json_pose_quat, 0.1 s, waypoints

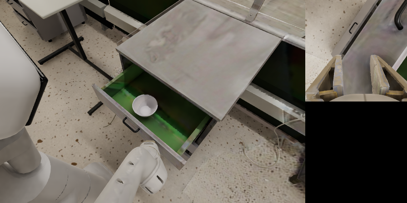R 335 -121 -145, 36 34 -87, 62 61 49, 47. Camera 199 -277 577, 36 38 -85, 72 -69 0
{"arm": {"position": [0.335, -0.121, -0.145], "rotation": [0.101, 0.372, 0.892, 0.235], "gripper": 0.047}}

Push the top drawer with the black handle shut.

{"arm": {"position": [0.363, -0.117, -0.145], "rotation": [0.103, 0.372, 0.891, 0.237]}}
